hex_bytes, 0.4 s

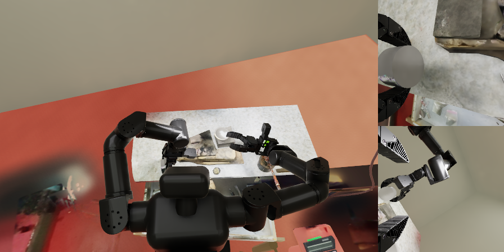R 168 1012 562, -97 -22 10, -3 50 86, 104. L -172 1181 484, -34 94 -3, 12 1 -99, 78. Camera 1214, -2 84 54, 100 3 0

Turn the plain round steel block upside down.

8008008008008008000157FB8037FD8148097F96E6
